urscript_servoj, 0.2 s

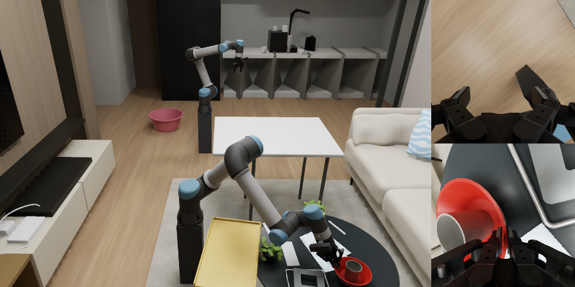R joints -220 -49 91 -161 -85 80, 696 -1228 -539, 43 -24 -87, -77 42 -49, 7. L joints -204 -113 98 -72 -89 18, 331 857 -190, -3 3 -100, -66 -75 0, 85. Camera 172 -2320 619, -2 89 -45, 100 2 0
servoj([-3.8361, -0.8611, 1.5905, -2.8034, -1.4764, 1.3997]) # right
rq_move(234) # right
servoj([-3.5564, -1.9701, 1.7076, -1.2638, -1.5510, 0.3128]) # left
rq_move(0) # left

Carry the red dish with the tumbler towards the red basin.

servoj([-3.8292, -0.8753, 1.5944, -2.7957, -1.4748, 1.3969]) # right
rq_move(254) # right
